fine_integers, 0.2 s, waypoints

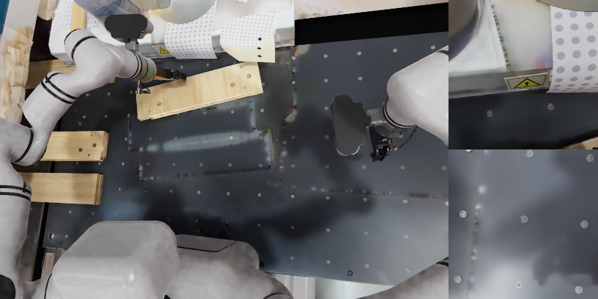R 303 -341 67, 0 0 -100, 99 11 0, 62. L 491 162 60, 30 2 -95, -9 -100 -5, 62. Camera 150 -192 751, 18 26 -95, 5 -96 -26
30288,-34051,6691,-20992,-23336,24,6200,49130,16228,5967,-30691,1419,-4726,6200

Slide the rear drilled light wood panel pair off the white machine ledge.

30296,-34056,6707,-20983,-23348,23,6200,50800,13785,5775,-30696,-225,-4981,6200
